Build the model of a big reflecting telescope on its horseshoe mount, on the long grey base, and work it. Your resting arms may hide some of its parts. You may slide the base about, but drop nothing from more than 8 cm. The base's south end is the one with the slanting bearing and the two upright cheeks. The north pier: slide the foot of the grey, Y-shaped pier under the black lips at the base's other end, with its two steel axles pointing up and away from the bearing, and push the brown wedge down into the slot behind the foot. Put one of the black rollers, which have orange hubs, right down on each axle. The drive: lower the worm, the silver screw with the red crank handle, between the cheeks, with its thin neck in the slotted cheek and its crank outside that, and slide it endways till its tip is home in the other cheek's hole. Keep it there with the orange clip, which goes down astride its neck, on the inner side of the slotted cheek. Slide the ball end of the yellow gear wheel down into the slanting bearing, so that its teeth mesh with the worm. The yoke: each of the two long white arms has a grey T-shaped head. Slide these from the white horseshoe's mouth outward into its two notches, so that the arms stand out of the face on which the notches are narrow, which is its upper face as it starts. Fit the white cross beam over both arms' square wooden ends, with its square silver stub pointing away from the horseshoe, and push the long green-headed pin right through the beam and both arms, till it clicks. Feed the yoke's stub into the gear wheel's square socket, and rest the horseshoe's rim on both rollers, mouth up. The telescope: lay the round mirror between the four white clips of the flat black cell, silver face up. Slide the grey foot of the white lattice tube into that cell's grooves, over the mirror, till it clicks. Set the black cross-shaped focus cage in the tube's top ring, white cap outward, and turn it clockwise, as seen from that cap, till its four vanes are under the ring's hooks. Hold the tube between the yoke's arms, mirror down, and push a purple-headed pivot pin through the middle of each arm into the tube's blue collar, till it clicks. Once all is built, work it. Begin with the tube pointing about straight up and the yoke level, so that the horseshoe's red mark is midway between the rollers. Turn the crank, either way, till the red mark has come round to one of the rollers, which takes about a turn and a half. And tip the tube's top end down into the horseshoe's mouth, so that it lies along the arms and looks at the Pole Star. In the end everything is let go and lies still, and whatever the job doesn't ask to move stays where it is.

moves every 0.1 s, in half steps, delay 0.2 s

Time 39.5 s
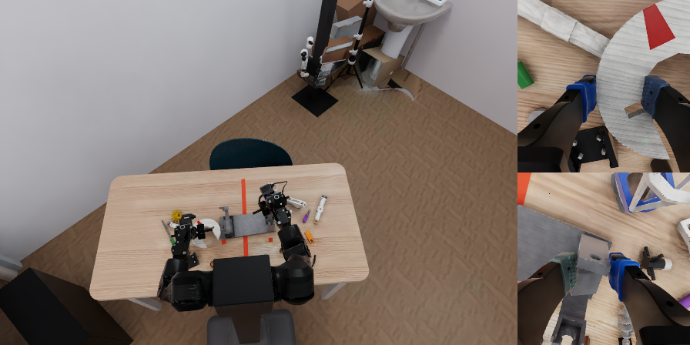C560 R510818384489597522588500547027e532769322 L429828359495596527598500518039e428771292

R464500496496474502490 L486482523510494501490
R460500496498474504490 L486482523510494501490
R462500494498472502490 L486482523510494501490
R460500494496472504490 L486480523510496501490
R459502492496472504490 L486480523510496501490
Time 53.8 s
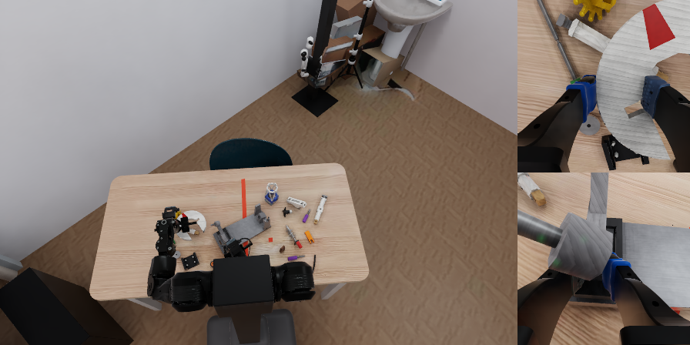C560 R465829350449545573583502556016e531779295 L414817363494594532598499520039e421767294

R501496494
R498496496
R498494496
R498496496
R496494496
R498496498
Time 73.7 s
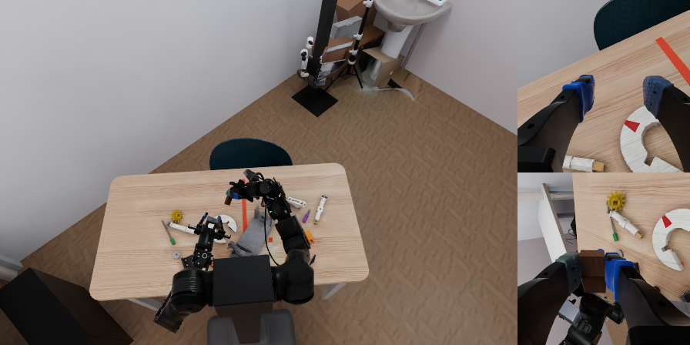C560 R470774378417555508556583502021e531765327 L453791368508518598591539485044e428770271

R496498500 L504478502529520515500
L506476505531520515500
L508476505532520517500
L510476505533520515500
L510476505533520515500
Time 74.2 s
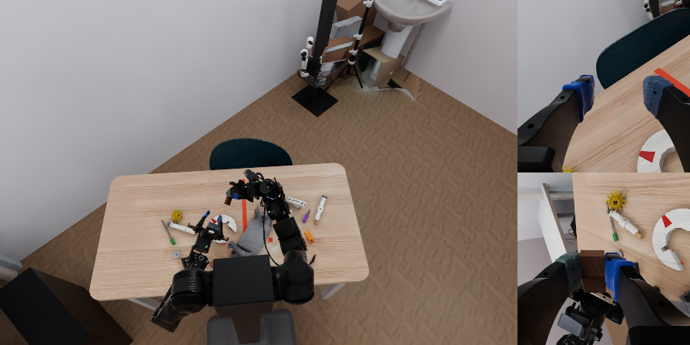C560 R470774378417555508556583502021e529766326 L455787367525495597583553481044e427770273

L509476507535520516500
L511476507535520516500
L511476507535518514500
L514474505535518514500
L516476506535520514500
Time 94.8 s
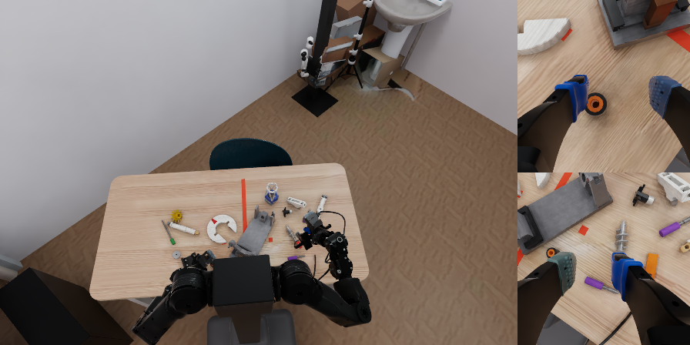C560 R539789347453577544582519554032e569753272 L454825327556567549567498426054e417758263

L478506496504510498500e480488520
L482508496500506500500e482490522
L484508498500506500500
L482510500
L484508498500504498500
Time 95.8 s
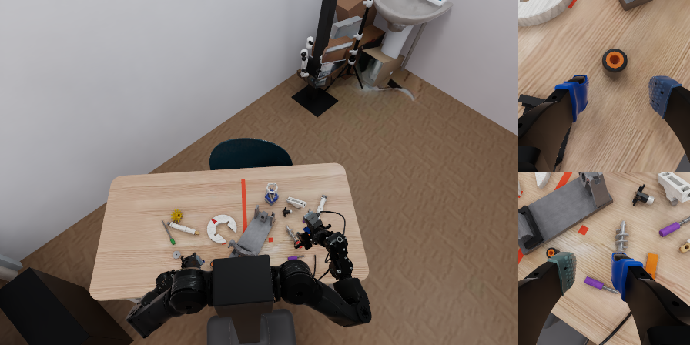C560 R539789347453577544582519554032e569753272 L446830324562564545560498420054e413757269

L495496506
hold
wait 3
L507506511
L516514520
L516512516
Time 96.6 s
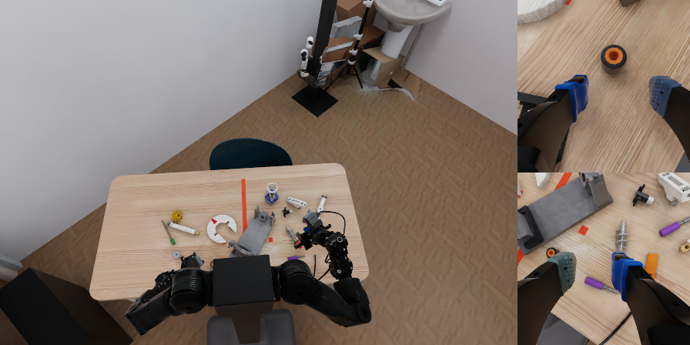C560 R539789347453577544582519554032e569753272 L445830325562564545560499420054e412757271

L519512512
L515514508
L517514508e502508516
L514508505e498504516
L509508507
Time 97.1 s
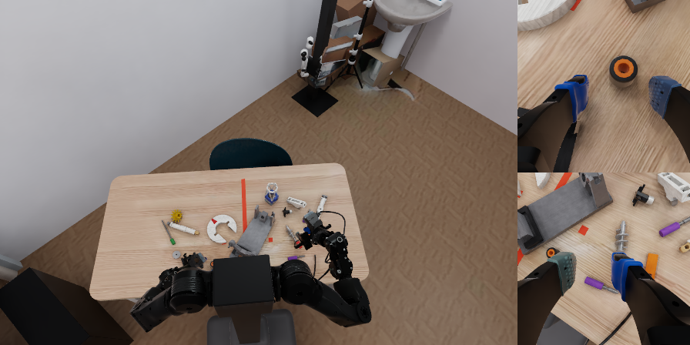C560 R539789347453577544582519554032e569753272 L448833328562564546560499420054e414760273

L507510509
L509512507
L514510505
L508506503
L506504499
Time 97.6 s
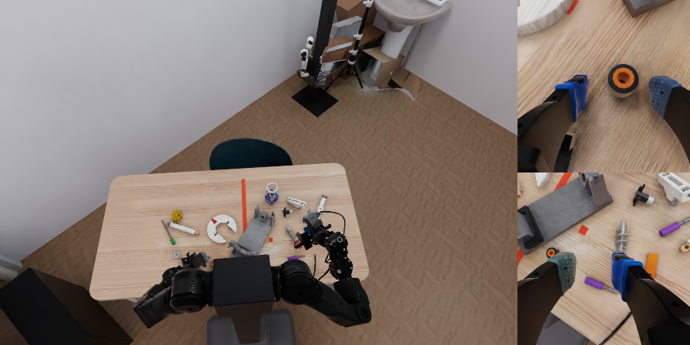C560 R539789347453577544582519554032e569753272 L450835330562564546560499420054e415761275

L502504498500502500460
L502504496500502500460
L504502498500500500460
L504500498500500500475
L504500496498500500475
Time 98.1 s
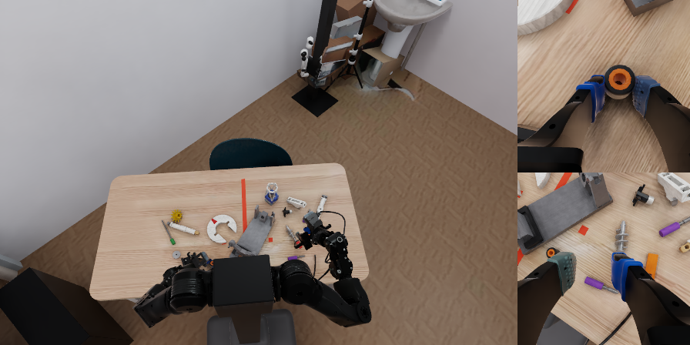C560 R539789347453577544582519554032e569753272 L450835330562564546560499420026e415761276

L502502496498500500475
L502502496
L502502496
L502502496
L502502496
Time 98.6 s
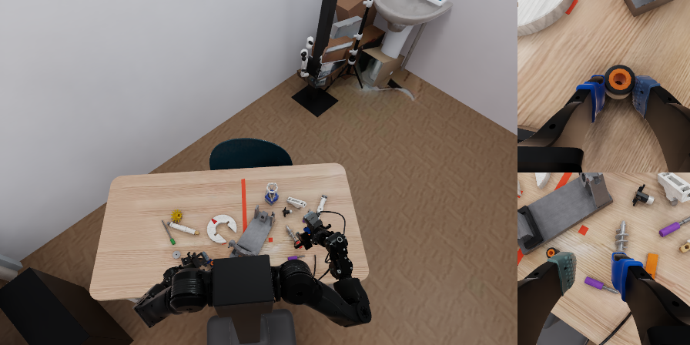C560 R539789347453577544582519554032e569753272 L450835330562564546560499420026e415761276

L502502496
L502502496
L504502496
L504502496
L504502496
L504502496
L504500496
L504500496
L502502496
L504484496500502500490
L506466497502504500490
L519462494510514501490
L526472487517522506490
L534476485522528504490
L536478484522530504490
L531478487524530504490
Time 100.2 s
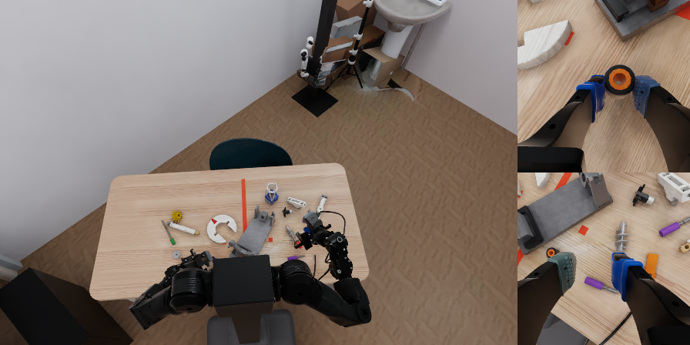C560 R539789347453577544582519554032e569753272 L456827330567560545549510414026e412758274

L531476489524530504490
L529480491523530506490
L529478495524530504490
L527478495526532505490
L524478496526530505490
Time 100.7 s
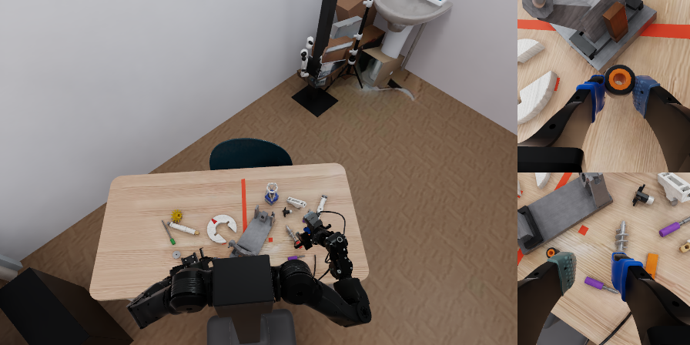C560 R539789347453577544582519554032e569753272 L463823327575555538525529408026e411757275

L524480496526530505490
L526480497526530505490
L527480495524530504490
L527478495524530504490
L524478496526530505490
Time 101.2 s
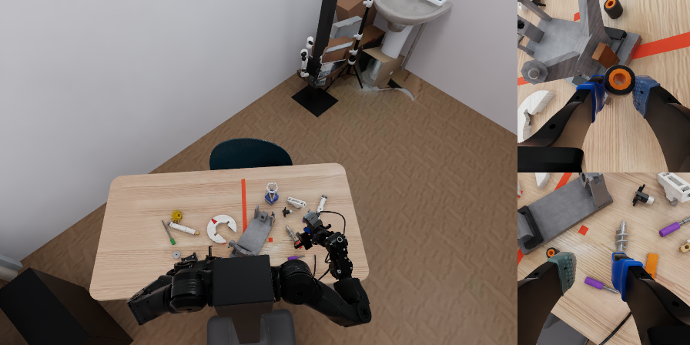C560 R539789347453577544582519554032e569753272 L470818326581551529500549413026e410757278

L524478496526530505490
L527480495526532505490
L529478495526532505490
L528478497526530505490
L530476497526530503490
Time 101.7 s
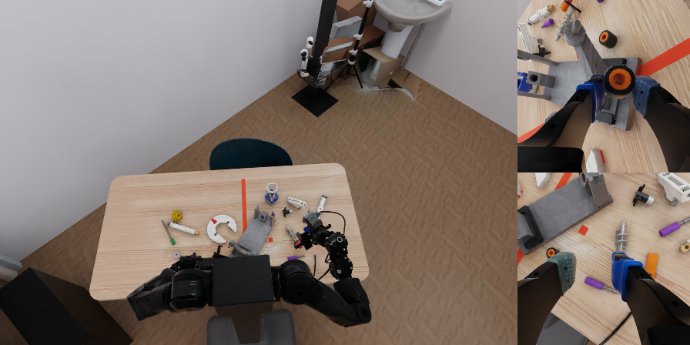C560 R539789347453577544582519554032e569753272 L476814324585550517476565428026e410757281

L533474495526530503490
L537472496526530503490
L539472494524530502490
L539472494524528502490
L530482499516518502490
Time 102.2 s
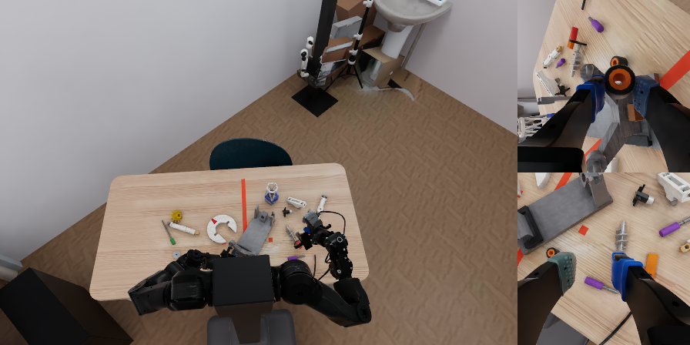C560 R539789347453577544582519554032e569753272 L484808323586551506458577452026e410757285

L521492506508510501490
L515500508504506500490
L512500505
L506502503
hold
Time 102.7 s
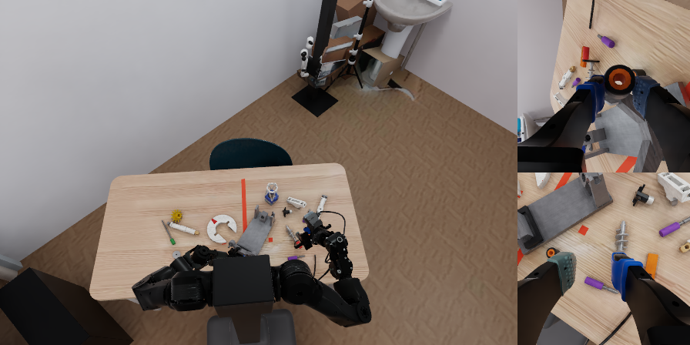C560 R539789347453577544582519554032e569753272 L489805323586550502454581463026e412759288

hold
hold
hold
hold
hold
L502502504
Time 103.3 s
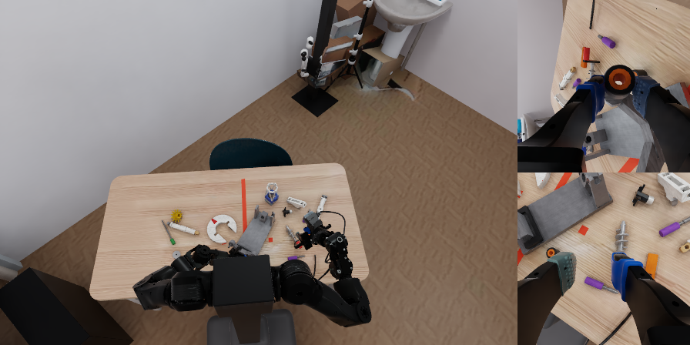C560 R539789347453577544582519554032e569753272 L489806323586550502454581463026e412759288

L503504508500502500490
L505504513
L505504515
L505504511
L505504509
L507506509
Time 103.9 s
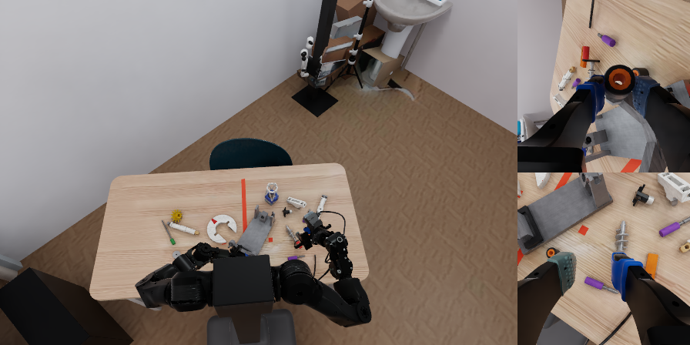C560 R539789347453577544582519554032e569753272 L490807326586550501453581464026e414761290

L507508511
L507510513
L507508511
L505508509
L505508509
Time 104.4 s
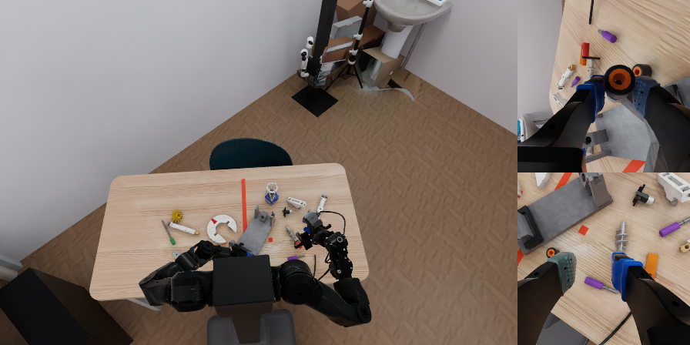C560 R539789347453577544582519554032e569753272 L491809328586550501453581463026e416762292

L505508511
L505508509
L504506504
L502504502
L502504502
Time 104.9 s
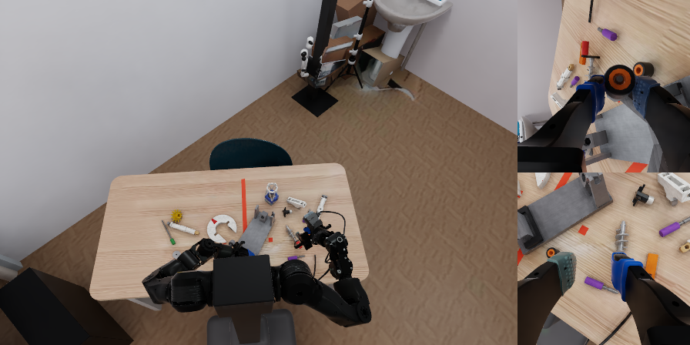C560 R539789347453577544582519554032e569753272 L492810330587550500454581463026e417763293

L502504502
L502504502
L502504502
L502504502
L502504502
L502504502
L502504502
L502504502
L502504502
L502504502
L503506506
L503506510504498502490
L503506508
L501506508
L501506508
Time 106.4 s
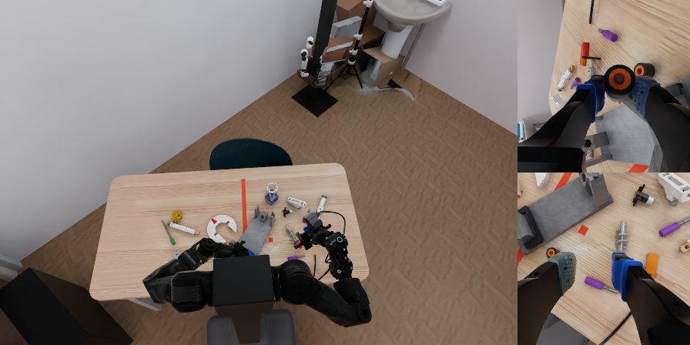C560 R539789347453577544582519554032e569753272 L493810330587550499454581464026e417763294

L501506508
L501506508
L501506508
L501506508
L501506506
L501506506
L499506506
L499506506
L499506506
L499506506
L499506506
L499506506
L499506506
R485524492506494503500 L500504504500498502490
R470550483510488505500 L500500502500500500490
R474542481503492506500
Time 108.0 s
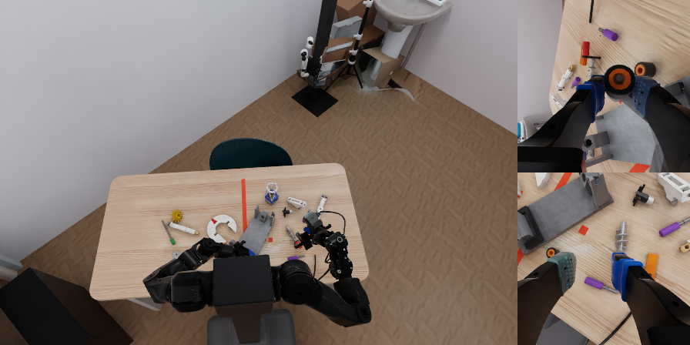C560 R539790347453576545581517557032e569753271 L493810330587550500453581464026e418764294

R473540485505490507520e495502493 L500500500500500500514
R467548487513482507520e498502500 L500500500500500500513
R464562474511478507511 L500500502500498500511
R464562474511478507500
R460560480515478510500e493516511
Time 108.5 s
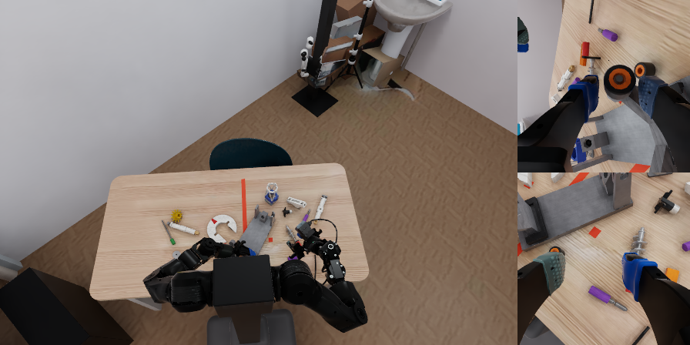C560 R531803342443570544571515569051e566756270 L493810330587550499453581464037e418764294

R465548484511484509500e504506519
R470552481511482507500 L486494501
R469554485515478508500 L474486499
R469552485511480507500e499518532 L470484501
R465550488511484507500e498516538 L464486500496494496500
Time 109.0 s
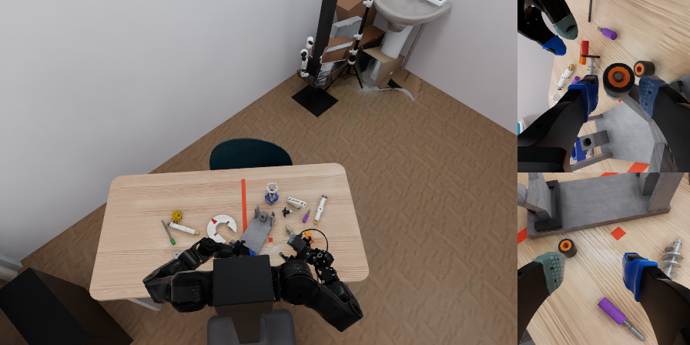C560 R523816337431560540556509583051e564760273 L491809330586550500453581464037e416763293

R467554487514480503500 L456488499491488489500
R471554487514482503500 L454494495489488489500
R469546493511488507500 L448496493485482486500
R469544493507490507500e480524534 L442494494482478482500
R478526498504494502500e493512527 L436496493480474482500
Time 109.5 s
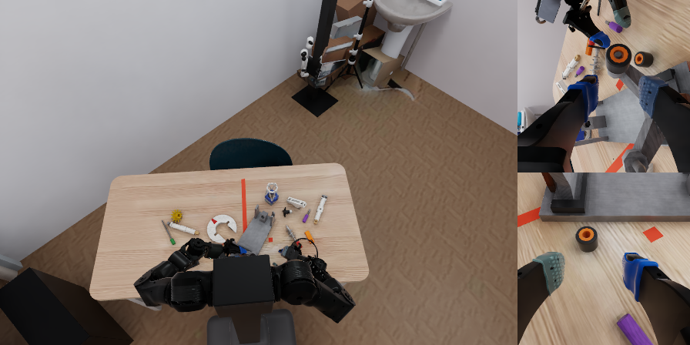C560 R516829332422553534542503591051e562765279 L483805331591542505465582456037e412758290

R492508503 L440496494480474482500
R499496508 L444496492478476480500
R500498504 L446496495478476480500
L446496496480474480500
L448496495480474480500
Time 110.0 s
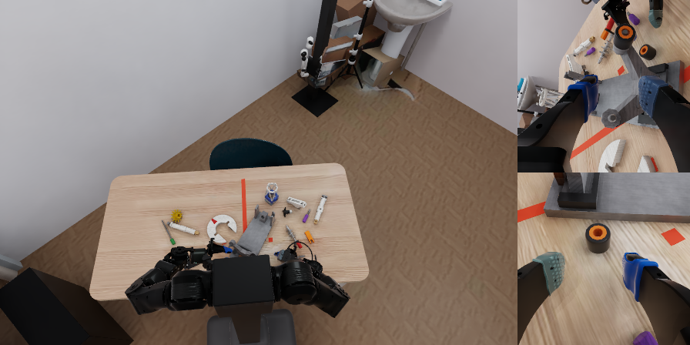C560 R513832332421551533540503592051e560767283 L470802331595526518491577436037e409755283

L450498493480474480500
Re509494513 L452496493480474480500
Re509494513 L452494493480476480500
L452496495480476480500
R502500502 L450496495478476480500
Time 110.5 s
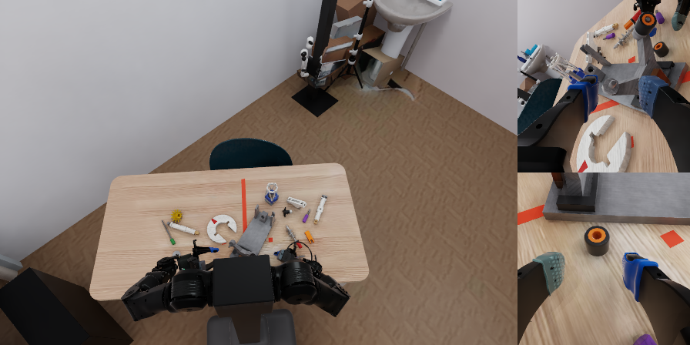C560 R512832332420551533540503592051e560767284 L458800330593512536520564426037e408753279

L452496495478474480500
L452496493480474480500
L452496493480476480500
L450496493478476480500
L448494495480476480500
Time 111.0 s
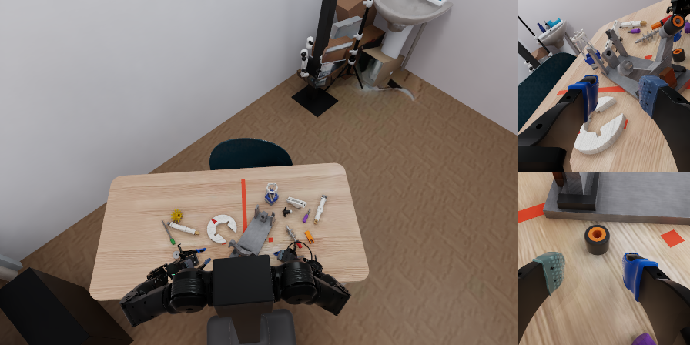C560 R512832332421551533540502592051e561766284 L448798330584502554547544424037e407752275

Re507496511 L448494493480476480500
Re507494511 L448494495480476482500e500492476
L444492494480476480500e500490476
R502498502 L444492492480474480500
L465500490487484489500
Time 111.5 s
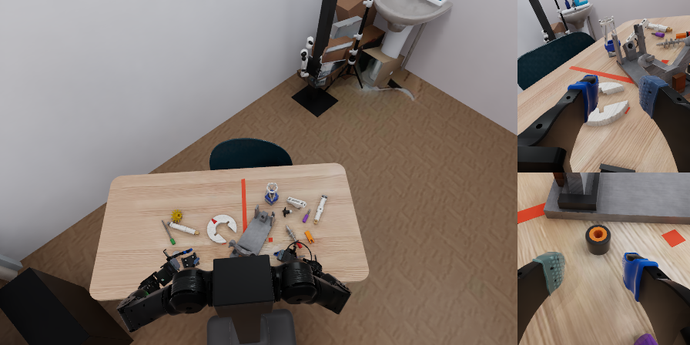C560 R512832332421551533540503592051e562766285 L435796330571498570569521431037e407750272

L471498493491488493500
L468496497491488491500
L468494497491490491500
L472496497493492493500
L482496498496494498500
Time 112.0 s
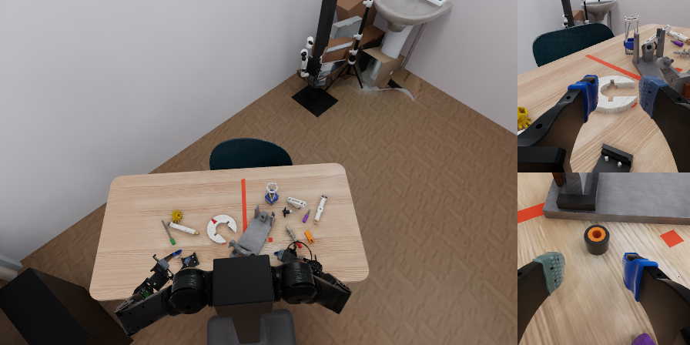C560 R512832332421551533540502592051e562766286 L428795329562498578578506438037e407748270

L484498498496494500500
L482498496496496498500
L480498498494496497500e503500490
L482496498496494498500e503500490
L484498496496494498500
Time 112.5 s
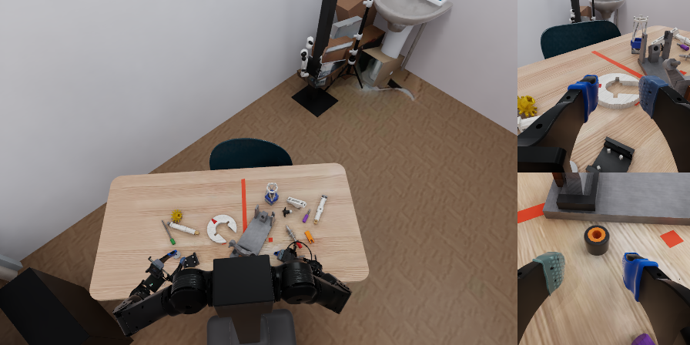C560 R512832332421551533540502592051e562766286 L423794329559499581581501441037e407747269

L495502493
Re505496509 L496500498
Re505496509
hold
hold
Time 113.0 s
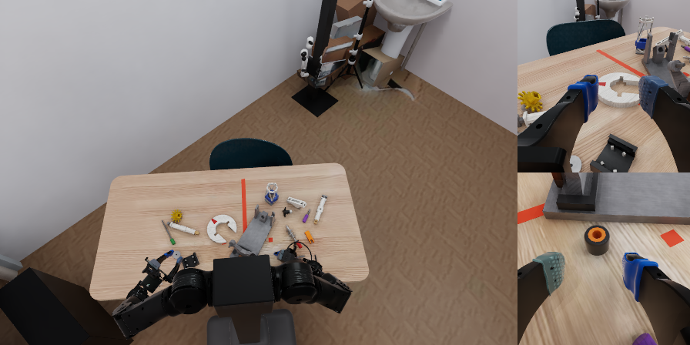C560 R512832332421551533540503592051e562765286 L422794329557499582582499443037e407747268

hold
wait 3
R487510505
R479516510
R479514510
R479510508
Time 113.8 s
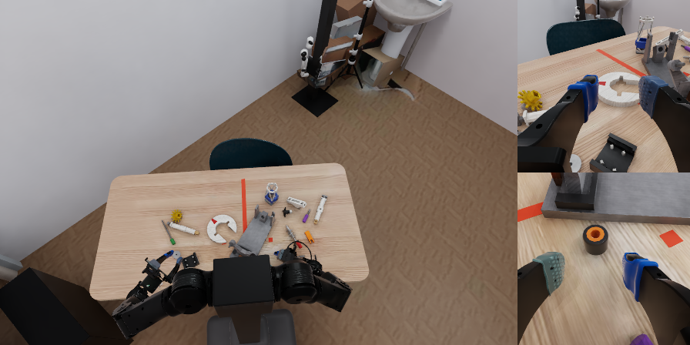C560 R511833333421551533540502592051e562766287 L422794329557499582582499443037e407747268

R481512506
R481512504
R486510503
R486508503
R485508505
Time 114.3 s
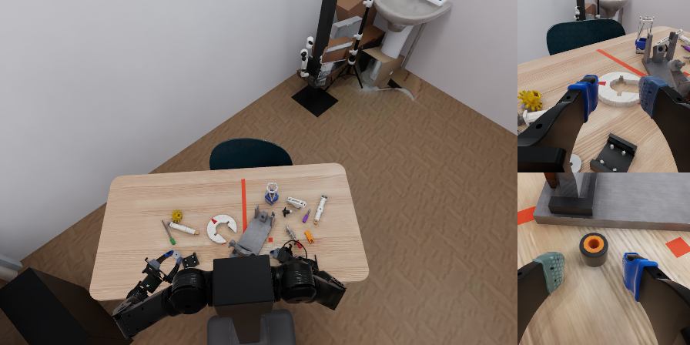C560 R508835335421551533540502592051e558769289 L422794329557500582582499443037e407747268

R485510505
R487510505
R490506503
R494502501
R496502498500500500460
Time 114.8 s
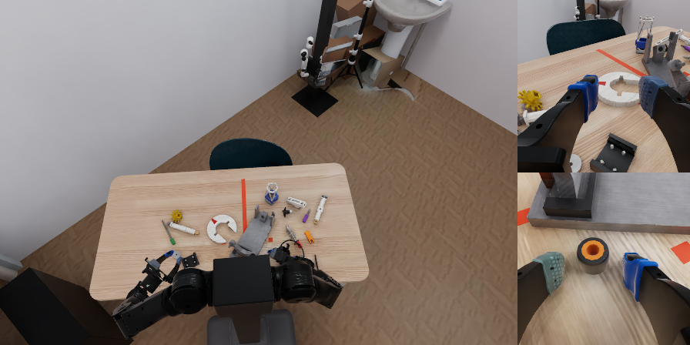C560 R505837336421551533540502592051e556770290 L422794329557500582582499443037e407747268

R498502498500500500460
R498502498500500500462
R498502496500500500476
R498502496500500500476
R498502496500500500476
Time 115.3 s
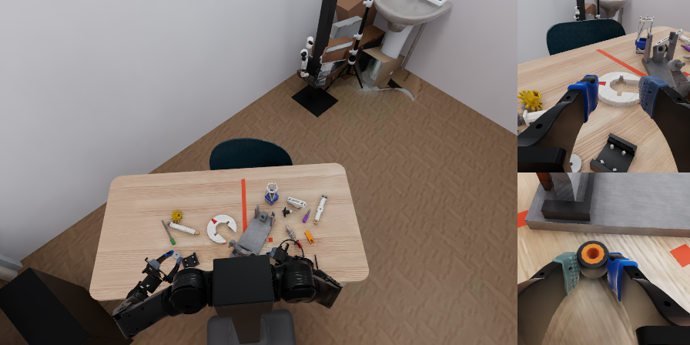C560 R505837336421551534540501592025e556770290 L422794329557500582582499443037e407747268

R498502498
R498502496
R496502496
R498502496
R498502496
R498502496
R498504496
R498504496
R498502496
R498502496
R498502496
R498502496
R498502496
R498482496
R500464496500496498490
R504436498505486492490
R512424499510480483490
R508408501516476478490
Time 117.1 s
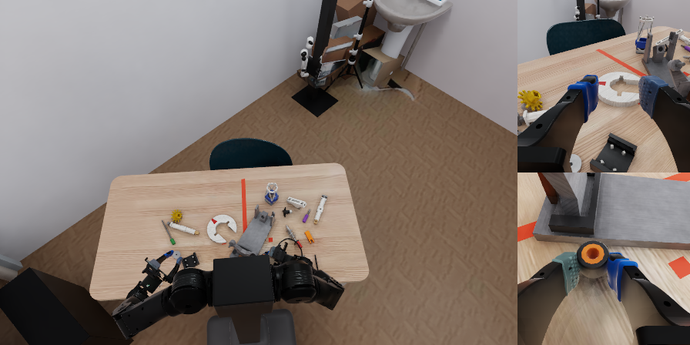C560 R504831336421552532537500593025e560767289 L422794329557500582582499443037e407747268

R504406496517474476490
R491408493521476476490
R483414494523478476490
R462426494523480476490
R448436499525482476490
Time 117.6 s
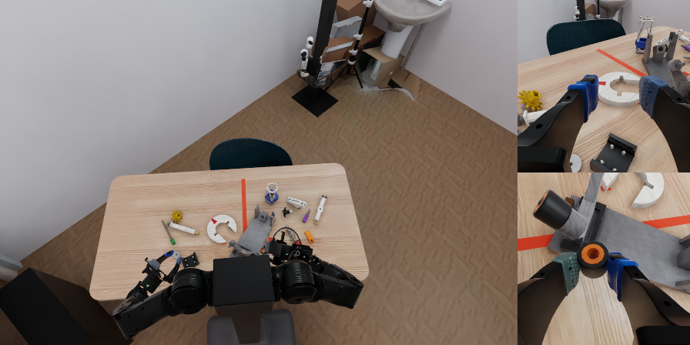C560 R503809336427564526517479596025e569758289 L422794329557500582582499443037e407747268

R431448505526480481490e479530532
R421460506524480484490e461546542
R443474510517486492490
R439478510519484494490
R433490509520480486490
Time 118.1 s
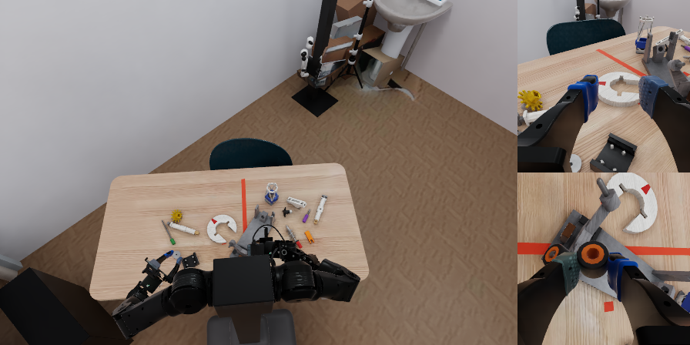C560 R490800337436572528498462592025e566761295 L422794329557500582582499443037e407747268

R419492504522474486490e442538560
R419492504523474488490e443526567
R431502503526474485490
R441504502524478486490
R458504498515484491490
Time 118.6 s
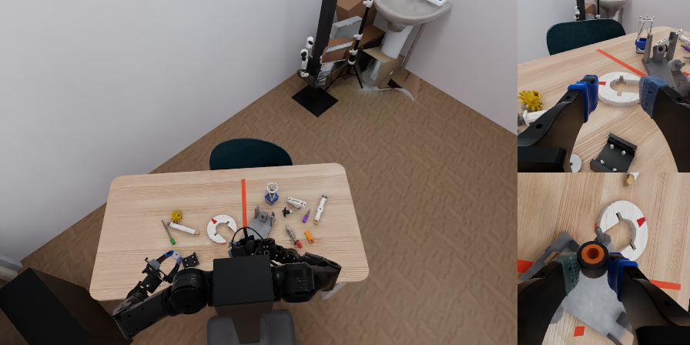C560 R476800337443576530473448581025e555768305 L422794329557500582582499443037e407747268

R468508495511488491490e474500536
R474514495511492489490e476496534
R478514498511492491490
R480510500511494493490
R486508499507496495490
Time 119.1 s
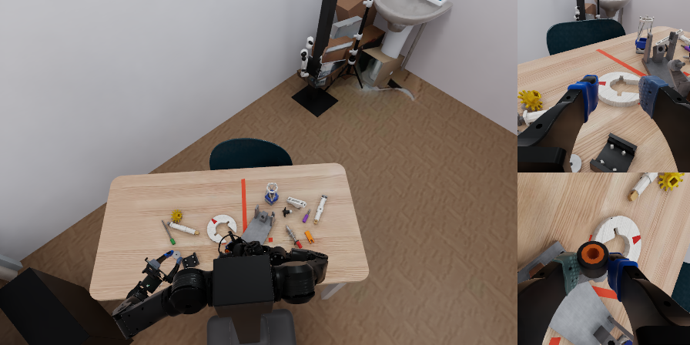C560 R468803336447578532461444572025e548770311 L422794329557500582582499443037e407747268

R490508501504496496490
R495510506504498496490
R497514508504498496490
R497512506504498496490
R498508504
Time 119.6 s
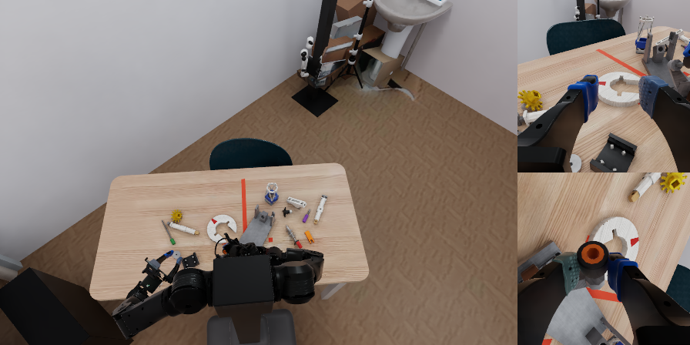C560 R467806336449579534457442569025e545771313 L422794329557500582582499443037e407747268

hold
hold
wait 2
R501500506
R503502510502498500490
R505506513
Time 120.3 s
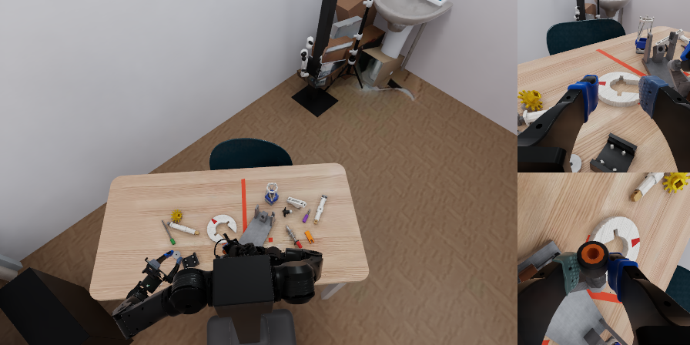C560 R467807337450579535456442568025e545771313 L422794329557500582582499443037e407747268

R507508513
R511510513
R511510513
R511510515
R514512518
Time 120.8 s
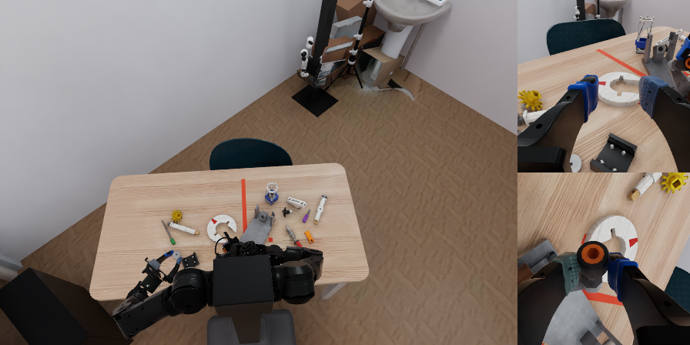C560 R466808339448578534455441567025e545770314 L422794329557500582582499443037e407747268

R516512522503502494490
R520516524503504492490
R523518529505506492490e505500494
R527520531505506492490e507500493
R527518531507508491490
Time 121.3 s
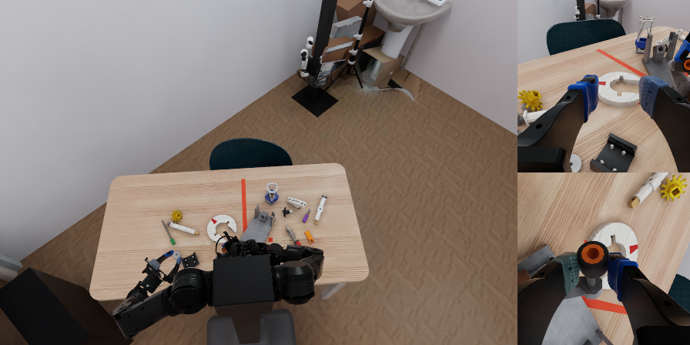C560 R465808339444577530455441567026e546769315 L422794329557500582582499443037e407747268

R529516531507510489490
R529516529507510487490
R529518529507510487490
R529516529507510489490
R529516529507510489490
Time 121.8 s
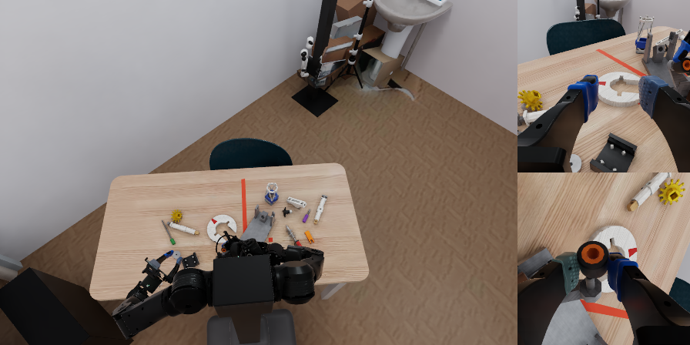C560 R465809339443577529455441567026e546770314 L422794329557500582582499443037e407747268

R529518529507510489490
R529518529507510489490
R531518529507510487490
R531518529507510487490
R529516529507510487490
R529516529507510487490
R529516529507510489490
R500500500500500500490
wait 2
R504502504
R500498498
R497494492
R503492490503506494490
R509492491503508490490
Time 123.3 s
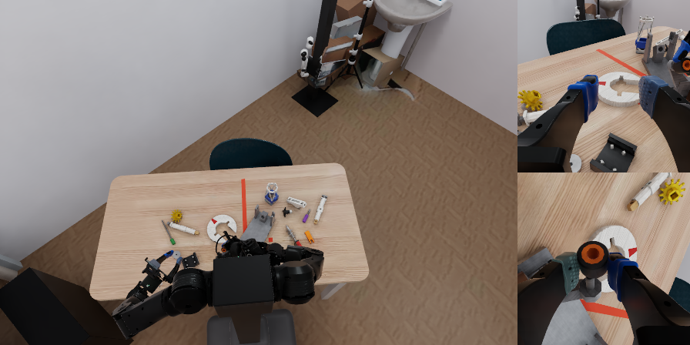C560 R465808339444577531455441567026e545770314 L422794329557500582582499443037e407747268

R505494492503506494490
R503496492500504498490
R505498492500504496490
R504500498
R502504502
